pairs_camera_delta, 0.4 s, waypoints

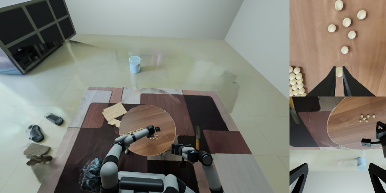R 250 365 884, 3 15 99, -100 -7 4, 89. L 46 394 1226, 5 63 77, 31 73 -62, 10. Camera 1218, 4 -69 -72

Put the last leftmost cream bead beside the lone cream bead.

R: grip=-1 | L: position x=+79 y=+7 z=-1 rotation rx=+3.5 ry=-0.2 rz=-0.8 grip=-7
